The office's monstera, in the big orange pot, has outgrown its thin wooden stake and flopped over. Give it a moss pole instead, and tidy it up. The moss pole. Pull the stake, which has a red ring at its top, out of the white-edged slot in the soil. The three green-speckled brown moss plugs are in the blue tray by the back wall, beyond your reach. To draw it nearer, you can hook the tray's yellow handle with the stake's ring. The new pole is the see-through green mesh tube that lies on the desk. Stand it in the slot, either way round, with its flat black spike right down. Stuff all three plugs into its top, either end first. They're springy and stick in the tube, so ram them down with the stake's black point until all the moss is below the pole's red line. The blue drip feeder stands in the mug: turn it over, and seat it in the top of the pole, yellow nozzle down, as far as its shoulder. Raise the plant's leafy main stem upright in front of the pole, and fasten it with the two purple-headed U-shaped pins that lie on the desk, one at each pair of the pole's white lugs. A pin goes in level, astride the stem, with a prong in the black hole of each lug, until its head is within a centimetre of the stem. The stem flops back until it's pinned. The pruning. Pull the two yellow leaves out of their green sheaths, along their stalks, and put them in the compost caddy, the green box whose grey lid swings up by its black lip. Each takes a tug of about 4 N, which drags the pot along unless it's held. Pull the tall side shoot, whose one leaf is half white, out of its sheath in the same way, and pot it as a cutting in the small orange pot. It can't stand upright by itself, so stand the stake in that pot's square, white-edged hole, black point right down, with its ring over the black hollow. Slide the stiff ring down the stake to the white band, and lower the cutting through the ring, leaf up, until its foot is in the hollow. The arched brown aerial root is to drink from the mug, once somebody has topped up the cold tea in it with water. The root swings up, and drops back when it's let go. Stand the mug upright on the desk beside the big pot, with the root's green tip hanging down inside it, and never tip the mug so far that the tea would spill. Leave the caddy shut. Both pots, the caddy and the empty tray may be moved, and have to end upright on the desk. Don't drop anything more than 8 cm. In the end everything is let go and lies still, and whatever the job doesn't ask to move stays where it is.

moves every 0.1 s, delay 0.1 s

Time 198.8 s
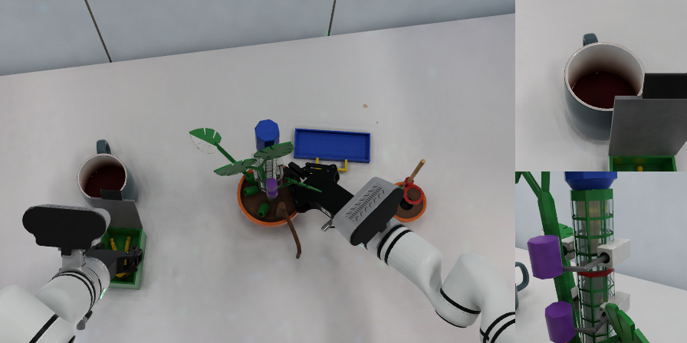C569 R511748343436537567572499570005e586686249 L446750310505588547600499493045e410678228

hold
hold
L500495498
L500489497
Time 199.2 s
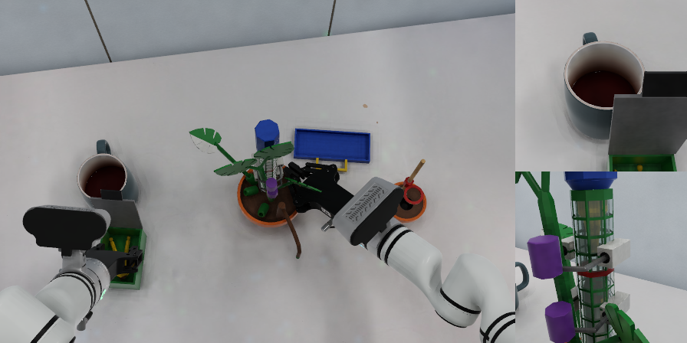C569 R511748343436537567572499570005e586686249 L446749310505588547600499492045e409677229

L499476501500500501489
L499466506499500501489
L502458521499501501472
L503456530497501502478
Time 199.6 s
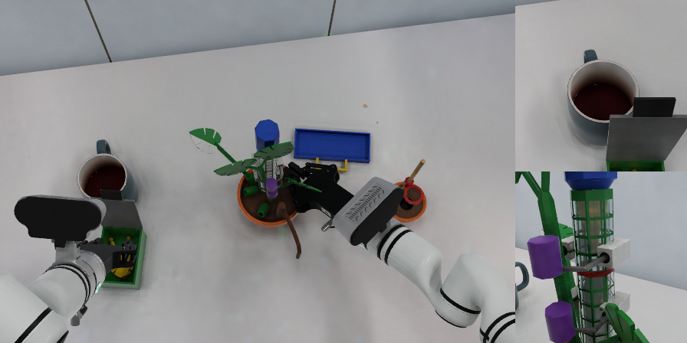C569 R511748343436537567572499570005e586686249 L446738312504589545600499493028e408673237

L504459538495501502478
L503464539494501502489
L502477527496500501489
L502489514
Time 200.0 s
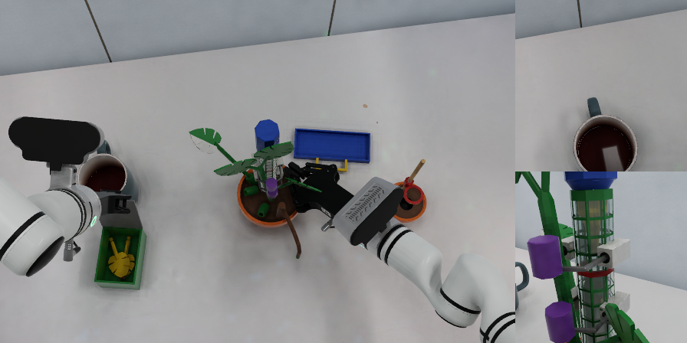C569 R511748343436537567572499570005e586686249 L447724326502592539600501493000e410665254

L500498506498500500500
L500497507
L501496507499500499500
L501497506
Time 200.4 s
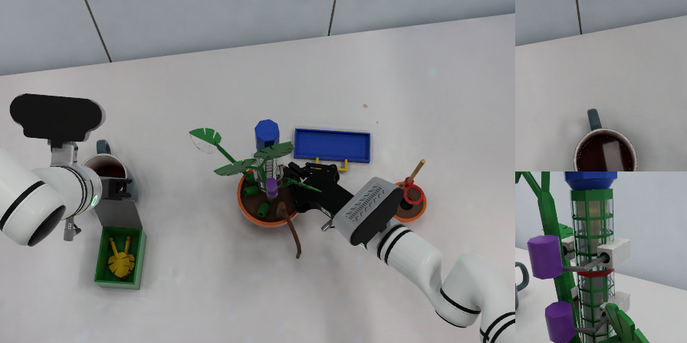C569 R511748343436537567572499570005e586686249 L447723328502593537600500492000e412662258

L500498504
L500499502
hold
hold
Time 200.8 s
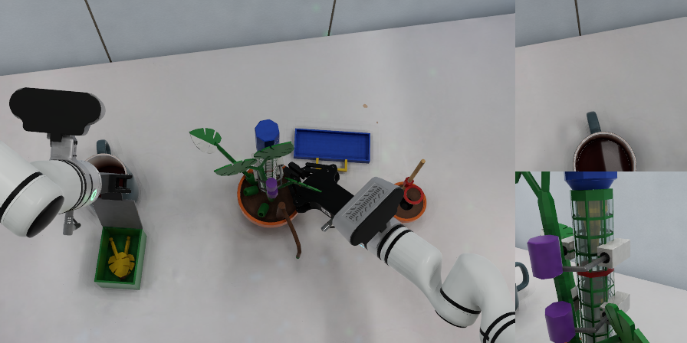C569 R511748343436537567572499570005e586686249 L447723329503593537600500492000e412662259

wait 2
L500502502
L501506502
L501512502499500500500
L502518502
L501514496
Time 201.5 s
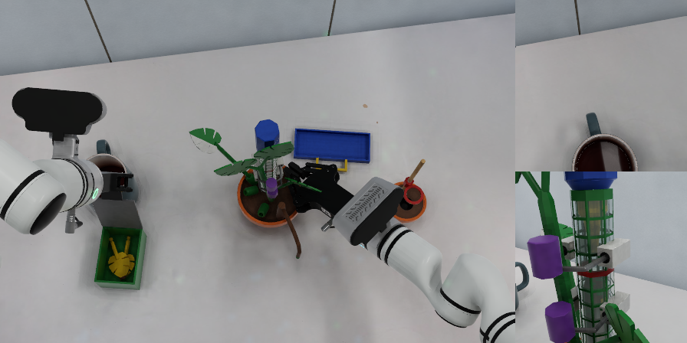C569 R511748343436537567572499570005e586686249 L447727330503593537600500493000e412663258

L501509489501500500500
L498505479503500500500
L497504471503500500500
L495507465504500500500
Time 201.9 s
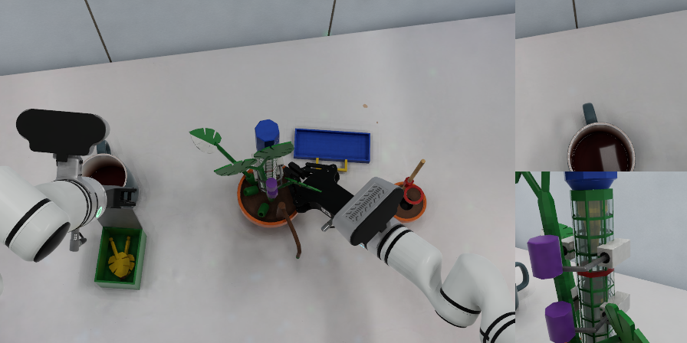C569 R511748343436537567572499570005e586686249 L447729323504592540600500492000e410667251

L494509464505500500500
L495508474503499500500
L496512478503499500500
L497517475505500500500
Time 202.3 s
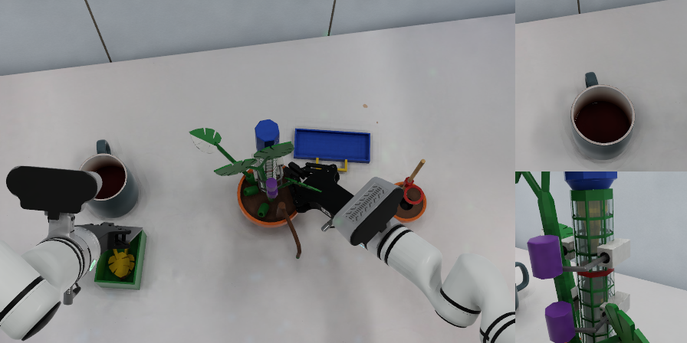C569 R511748343436537567572499570005e586686249 L446732313503589546600500492000e406671238

L498516476503499499500
L498517482504499499500
L499521484505500499500
L499519484503499499500
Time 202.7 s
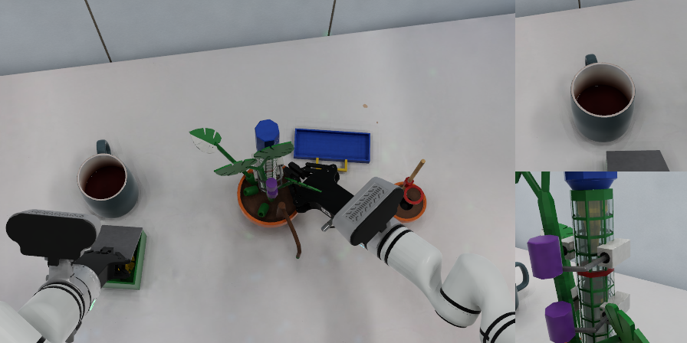C569 R511748343436537567572499570005e586686249 L446740304504586551600500492000e406675224

L498515491503499500500
L500515494503500500500
L500516494502499500500
L500509497
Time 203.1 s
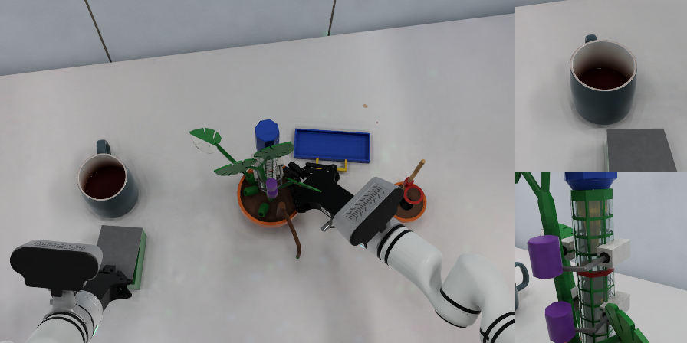C569 R511748343436537567572499570005e586686249 L445746301503584555600501493000e408677215

L501507498501500499500
L501507499
L499509497501500500500
L500506499e505503492
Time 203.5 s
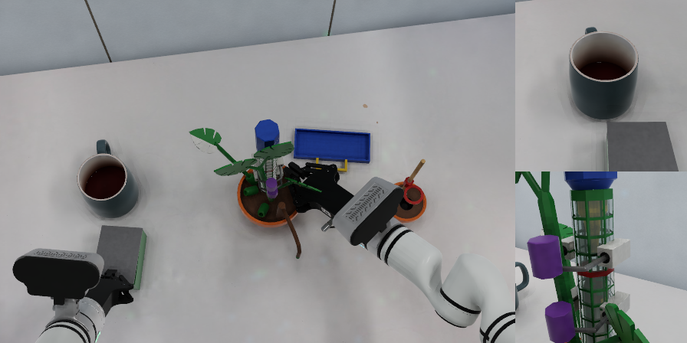C569 R511748343436537567572499570005e586686249 L445748301504583556600500493000e409678212

L501506498
L501506500
L500506500501500500500
L501505499
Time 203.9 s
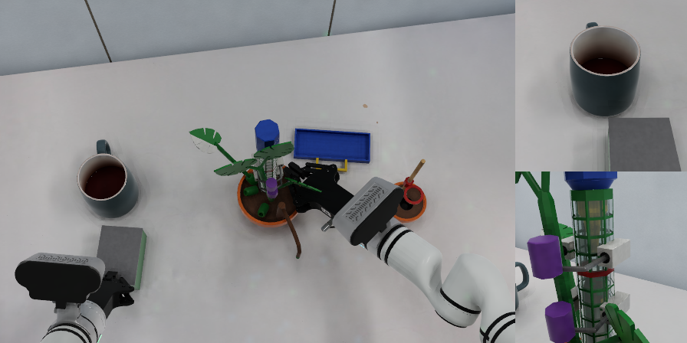C569 R511748343436537567572499570005e586686249 L445751301504582557600500493000e410679210

L501504499
L501503498
L500503497
L500503497
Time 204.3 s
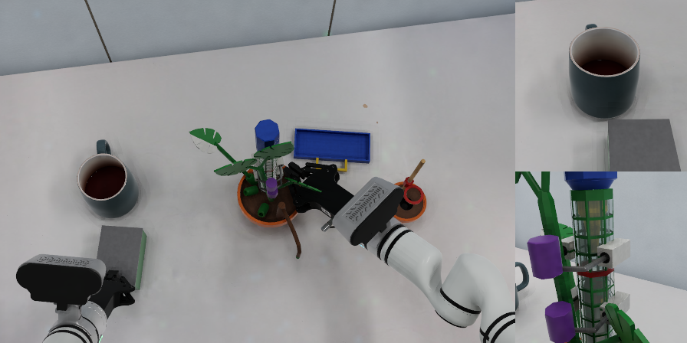C569 R511748343436537567572499570005e586686249 L445751301504581558600500493000e411679210

L500503497
L500503497
L500503497
L500503497
L500503497
L500498496
L500494495
L506487497502500499514
L510484498504501497506
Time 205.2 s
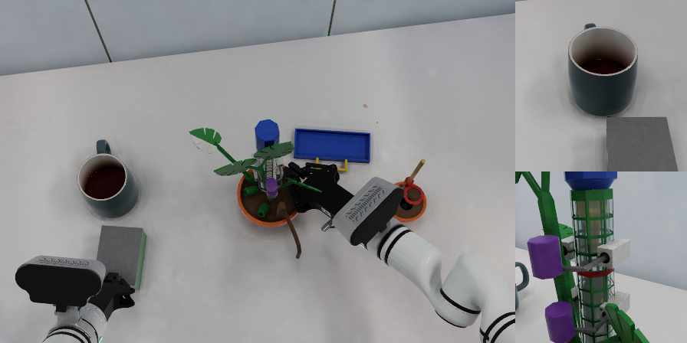C569 R511748343436537567572499570005e586686249 L446748300504581558600500492002e411679208

L522490504507503493505
L529497510509504491500
L532501515510505488505
L533501519510506487505
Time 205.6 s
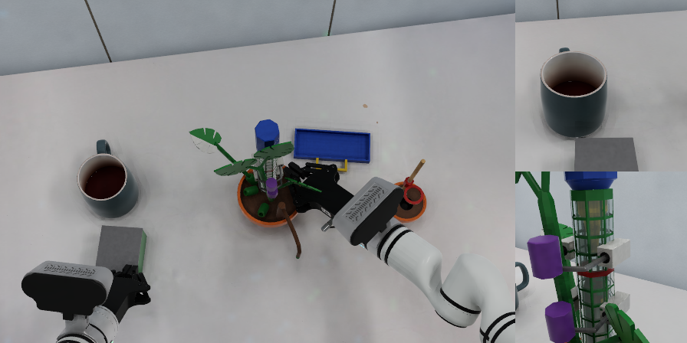C569 R511748343436537567572499570005e586686249 L456746304518572567598489486006e411678206

L530500521510508486508
L530497523509509485506
L525494526508509487508
L525492527507509487506
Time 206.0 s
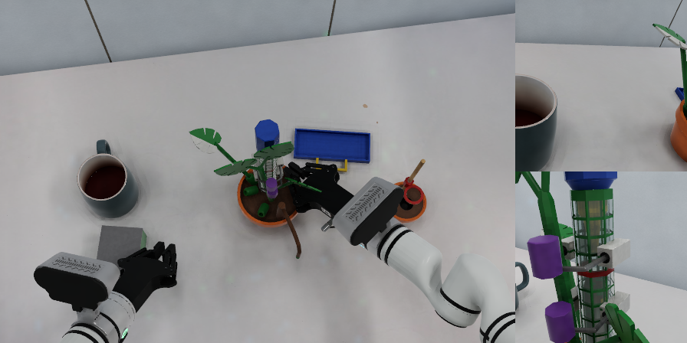C569 R511748343436537567572499570005e586686249 L468745313539558572592472473015e409678211

L517493519505506491500
L516492520504506493505
L522491523503508491500
L519488524504507491500
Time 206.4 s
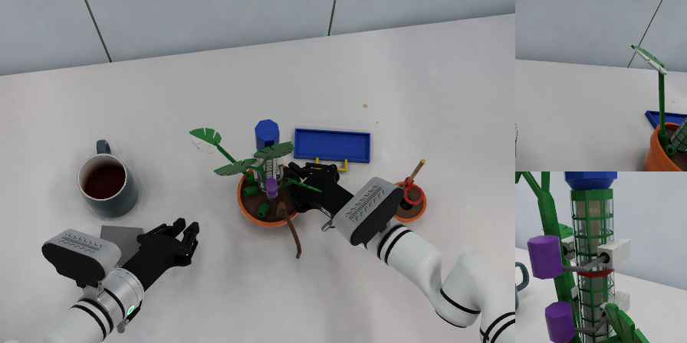C569 R511748343436537567572499570005e586686249 L476743321553548570584461463021e407675224

L516488522504506493500
L514492517502506494500
L514491516502506495500
L511493513502504496500
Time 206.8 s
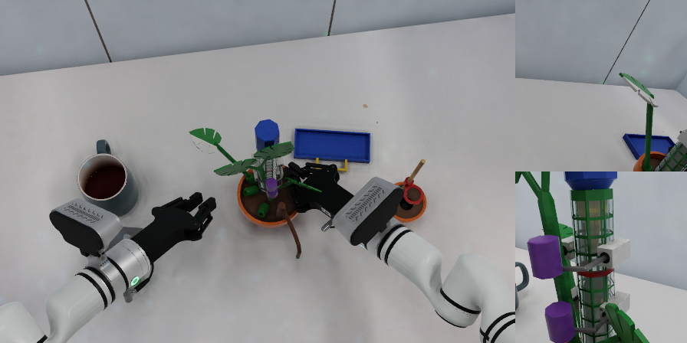C569 R511748343436537567572499570005e586686249 L481740329562540567577455455022e407673237

L510495510501503497500
L509496507500503497500
L507496506501503498500
L506497505
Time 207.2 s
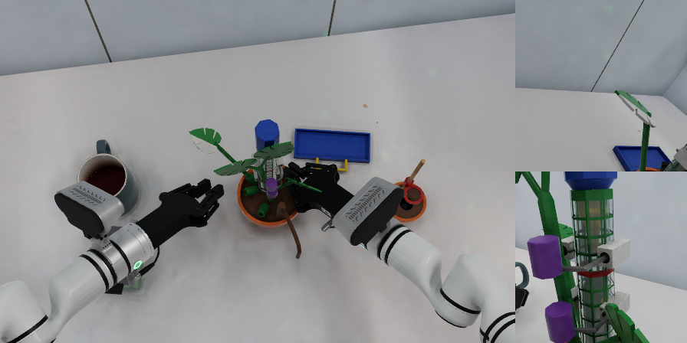C569 R511748343436537567572499570005e586686249 L483738333566537566574453452022e409671244

L506498504500502498500
L506498504500502498500
L505498505500502498500
L505498503
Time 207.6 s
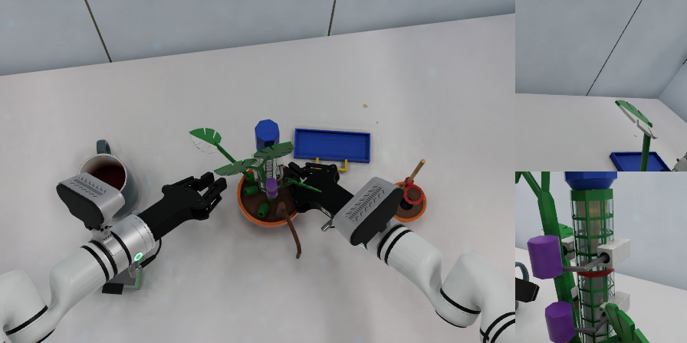C569 R511748343436537567572499570005e586686249 L485737335568535564572451450022e410671246

L503499501
L503500499
L502501499
hold
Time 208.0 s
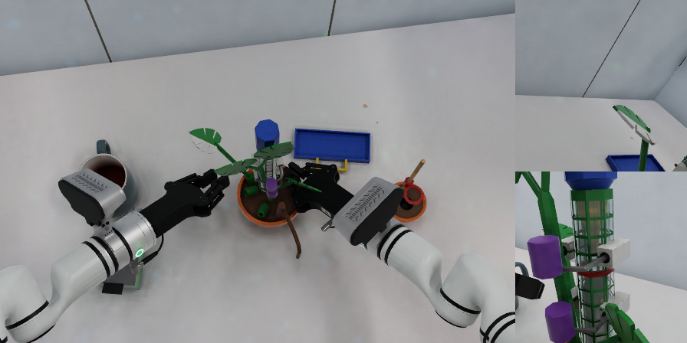C569 R511748343436537567572499570005e586686249 L485737335569535564571451450022e411671248

hold
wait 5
L503501503
L506503506
L510504509501501500500
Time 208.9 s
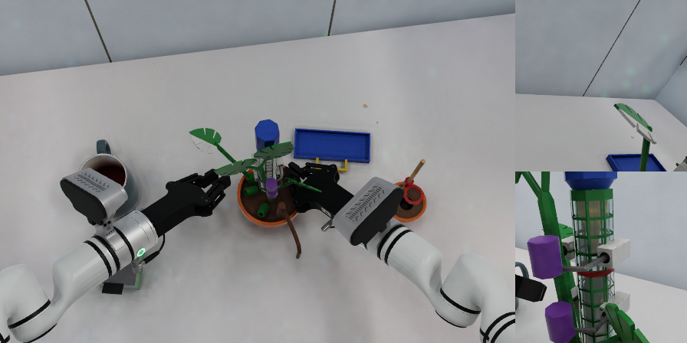C569 R511748343436537567572499570005e586686249 L486737336569535564571451450022e413671249

L512504509
L512503508
L509502505
L506503504
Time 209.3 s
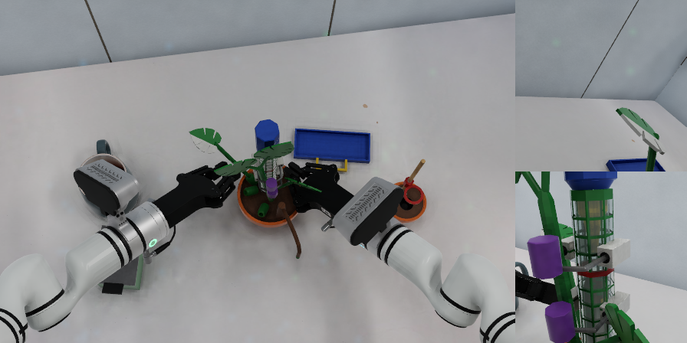C569 R511748343436537567572499570005e586686249 L490739340569534564571451449022e418673252

L506503504
L506502504
L506502503
L505502503
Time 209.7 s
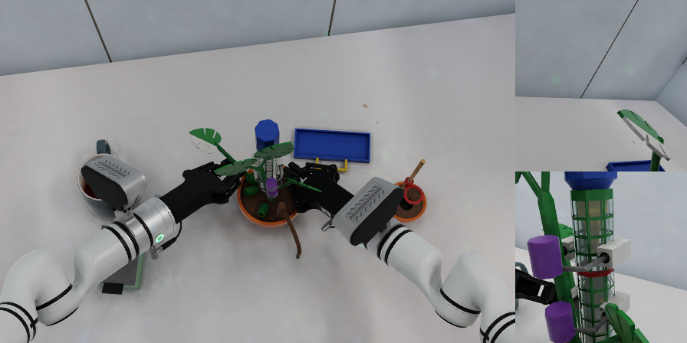C569 R511748343436537567572499570005e586686249 L492740341569534564571451449022e420674254

L505502503501500500496
L505501503
L503501502500500500479
L501499501500500500481
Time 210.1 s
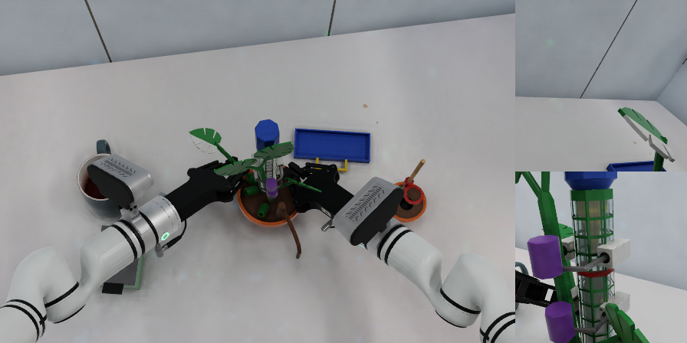C569 R511748343436537567572499570005e586686249 L493741342569534564571451449009e423674254

L499500500500500500491
L500500500500500500494
L500500500500500500494
L500500500500500500495
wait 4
L500499500501500501495
L501499500501500503495
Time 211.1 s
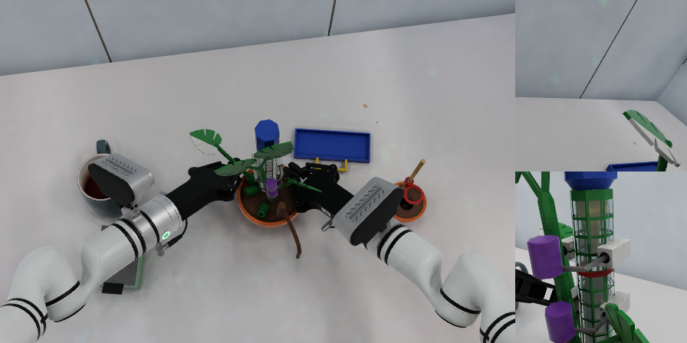C569 R511748343436537567572499570005e586686249 L493741342569534564571452449006e422674254

L500497500501500503495
L499496500501500504495
L498494500
L497493501
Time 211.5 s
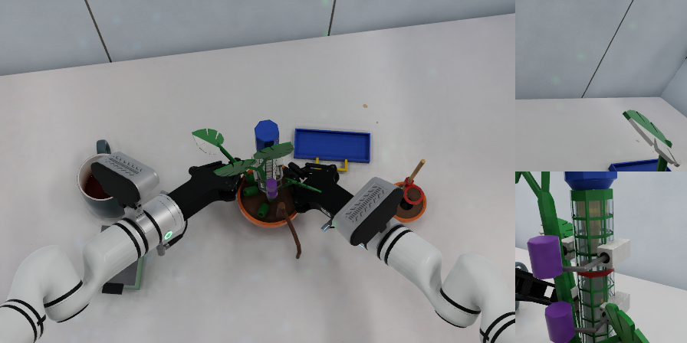C569 R511748343435537567572499570005e586686249 L493739342567537564574456449006e420673254

L498494501
L498495501
L498494501
L498494501
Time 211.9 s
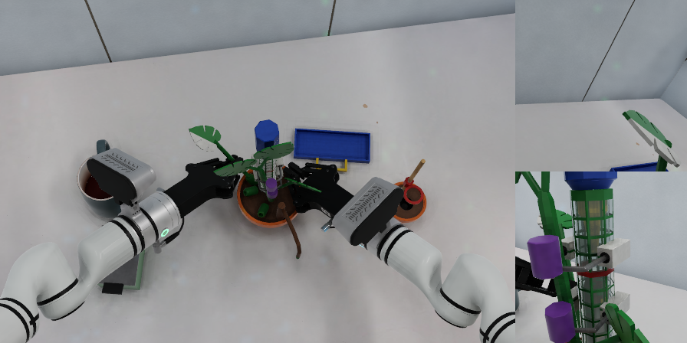C569 R511748343436537567572499570005e586686249 L493737342567537564573456448006e418672254

L498496501
L496498502
L497499502
L498499502
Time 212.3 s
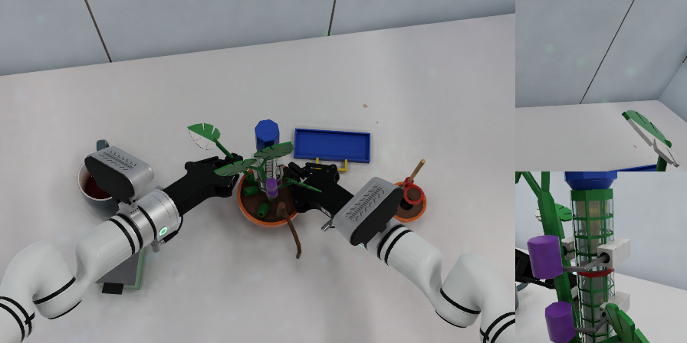C569 R511748343436537567572499570005e586686249 L492736343567537564573456448006e417671254

hold
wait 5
R500500500500500500514 L498497498501501500494
R500500500500500500505 L497495497502502500494
R500500500500500500509 L493492487505507502494
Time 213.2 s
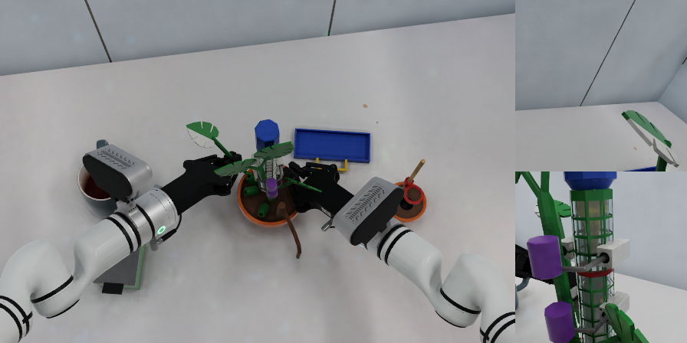C569 R511748344436537567572499569013e586686249 L492734343568535564573456447006e415670253

L492490478507511503494
L489489472509514504494
L489490469510516505494
L490490468510516506494
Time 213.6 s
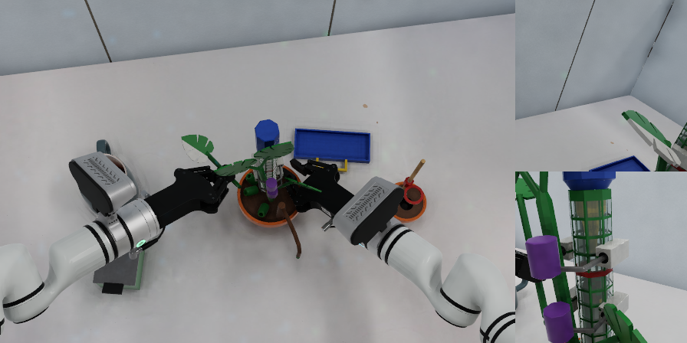C569 R511748344436537567572499569015e586686249 L489730332578532554562467429006e410666252

L490491469510516506494
R502498497 L494491470510517506494
R505496495 L496492473510516506494
R512492490 L502491477510516506495
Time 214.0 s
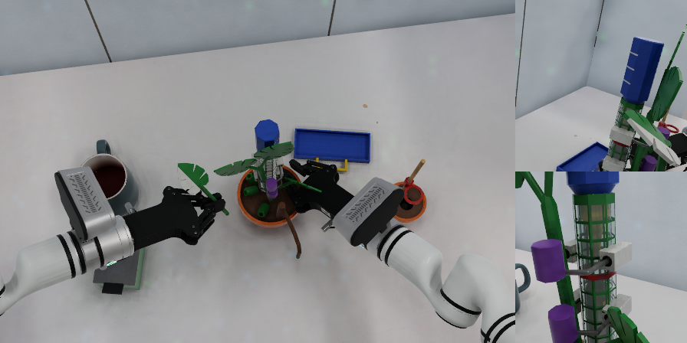C569 R511747343435537567572500570015e588685248 L487726320586532539546484413006e406661252

R517489485500499499500 L505493478510516506494
R522490482502495500505 L510491482511516506494e500494505
R525492482503491499505 L512493484511516506494e502495506
R523491481504487499500 L515493485512516506494
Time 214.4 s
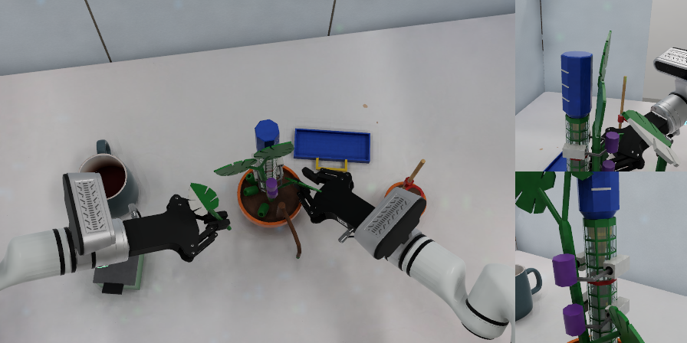C569 R518742336430535563566498575019e596682246 L491722313591534524526501403006e406658255

R520488482505484500500 L517492487512516506495
R517485482504482500500 L517490487512515505494
R512480482504481499500 L516490487513515504494
R507475483505481499500 L515491487512515504494
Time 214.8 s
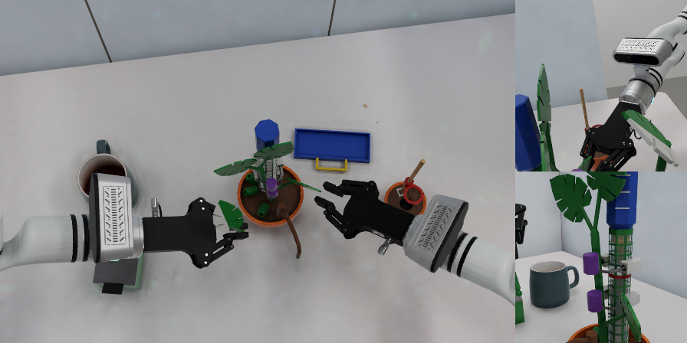C569 R524736327417531546546494588020e604675251 L497718308592538511504520402006e407654259

R503473483504481499500 L514490487511515504494
R498470483504481498505 L510492490509511503494
R495469483505481497505 L506496493506507502494
R490469482505481497500 L502500497502503501494
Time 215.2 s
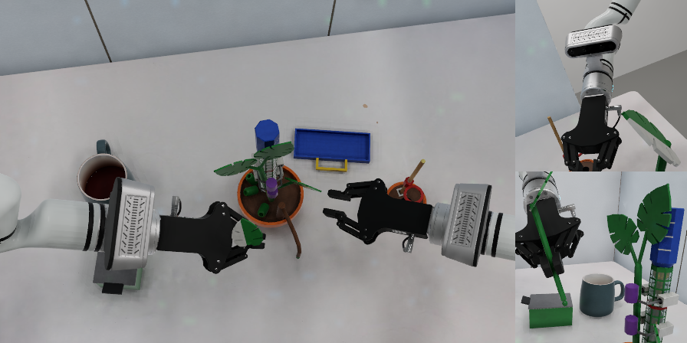C569 R523725320408531524521488597024e608666259 L502715304591540502488532406006e409651263

R488470482504482497500
R491480489503488498500
R489483490504488497500
R484480484504485496500
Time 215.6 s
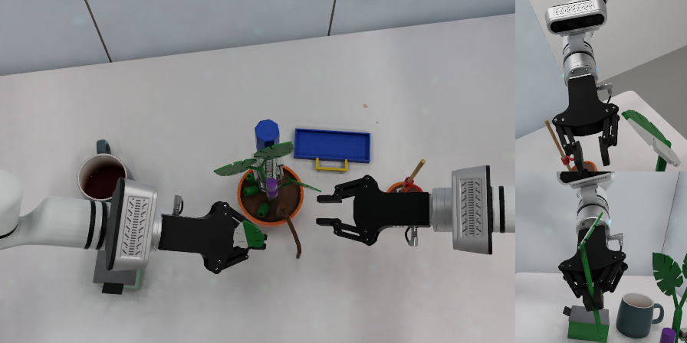C569 R519716314406534506501484599024e609659266 L502715304591541502487533406006e409651263

R487481489504489498500e498490510
R488484490504489497500e496492510
R486486486504488497500
R484484489504488498500
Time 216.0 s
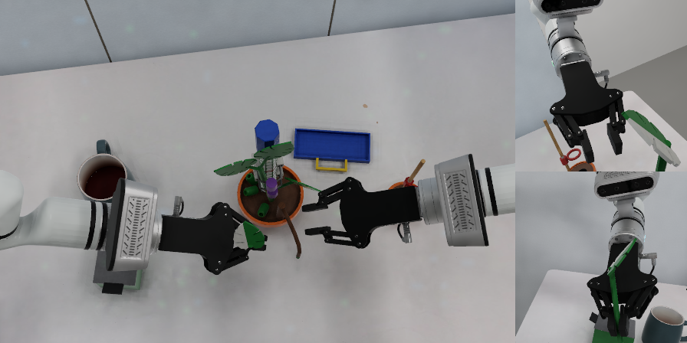C569 R512708308407537492483479596024e608655271 L502715304591541501487533406006e409651263

R489489492503491498500
R490490493503492498500
R491491492502493499500
R493492494502494499500
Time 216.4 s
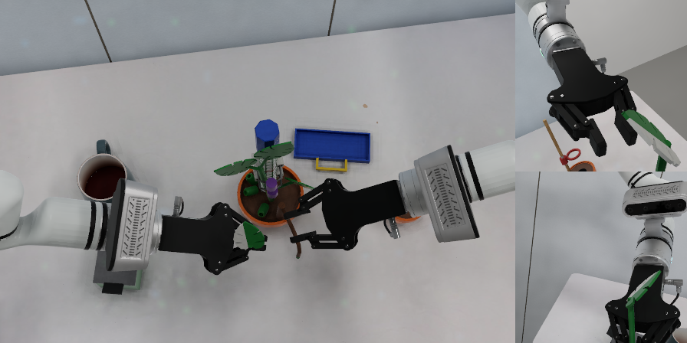C569 R508704305410539483472476593024e605651275 L502715304591541501487533406006e409651263

R495495495501495499500
R496496496501496499500
R496497497501497499500
R496496497501497500500
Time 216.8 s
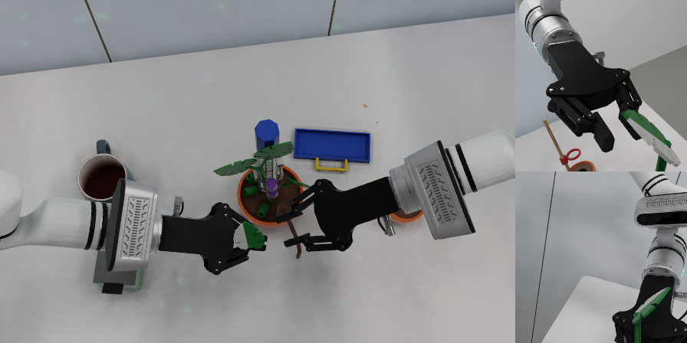C569 R506702304411541478467475591024e603650278 L502715304591541501487533406006e409651263

R497496497501497500500
R497497497501497500500
R497497497
R498499498
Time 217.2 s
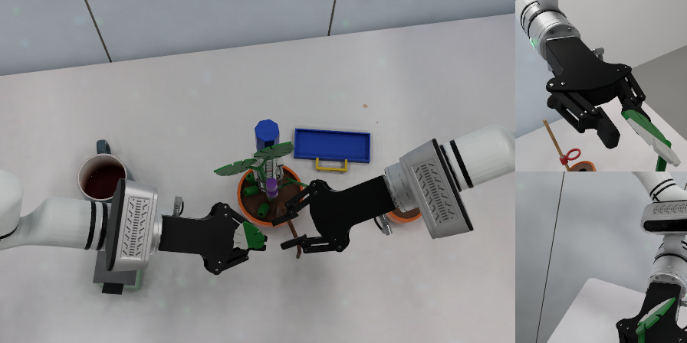C569 R505701302412541476463474589024e603649279 L502715304591541501487533406006e409651263

hold
hold
hold
R493502498
R487504496499499500500
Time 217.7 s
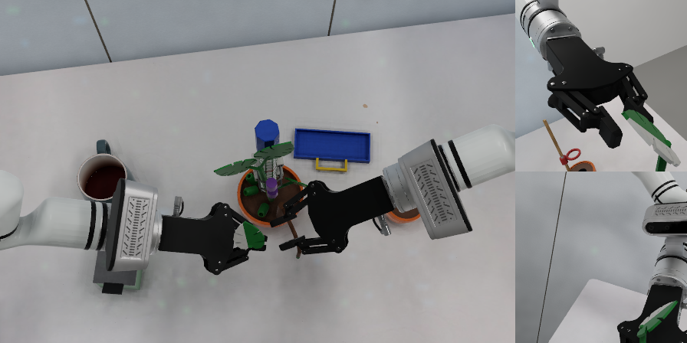C569 R504701302412541476463474589024e602649279 L502715304591541501487533406006e409651263

R485505495499499500496
R487505496
R489503496
R491502497
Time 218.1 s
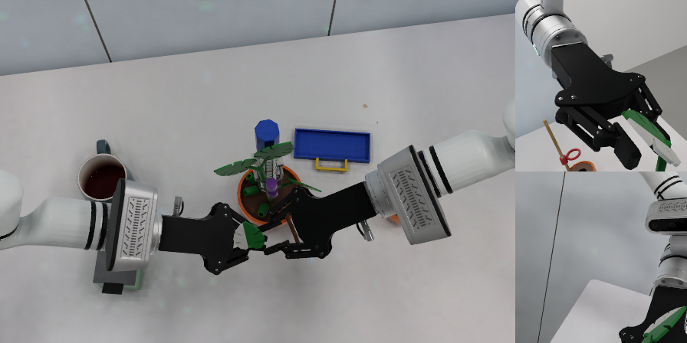C569 R499703300412541475463475589021e600650280 L502715304591541501487533406006e409651263

R493502498
R494502498
R494502498
R495502498
